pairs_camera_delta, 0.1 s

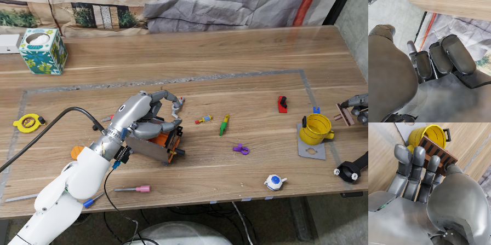R 470 -53 906, -82 -25 51, 52 3 85, 12, tips -75 152 231, -75 175 228, -92 134 186, -105 129 162, -107 127 139. L -17 -22 773, 80 9 60, -9 -96 27, 28, tips -71 142 219, -71 183 220, -36 153 135, -15 154 131, 1 157 123. Camera 876, 0 -55 -84

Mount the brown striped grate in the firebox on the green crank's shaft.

R: position x=-25 y=-1 z=-9 rotation rx=+1.1 ry=-6.2 rz=+1.5 grip=-12 index index_x=+0 index_y=+0 index_z=+0 | L: position x=+26 y=+3 z=+6 rotation rx=+2.8 ry=+3.0 rz=-3.6 grip=+1
